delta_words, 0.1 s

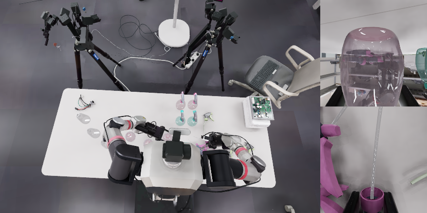R 389 1367 171, -39 92 6, 22 3 98, 29. L 52 1300 200, 84 44 -31, 35 -1 94, 70. Camera 1386, 0 95 32, 100 0 0

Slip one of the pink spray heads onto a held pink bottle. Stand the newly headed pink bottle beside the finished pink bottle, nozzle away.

R close 29 L up 1 tipaway 0 close 41
